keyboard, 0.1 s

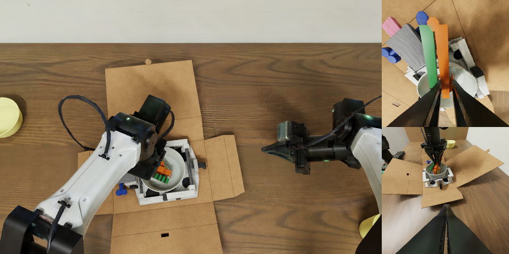R 180 682 211, -86 51 11, 13 0 99, 0. L -100 753 196, 3 100 2, 39 -3 92, 20. Camera 818, 0 93 37, 100 0 0

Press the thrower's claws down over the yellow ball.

L> x1
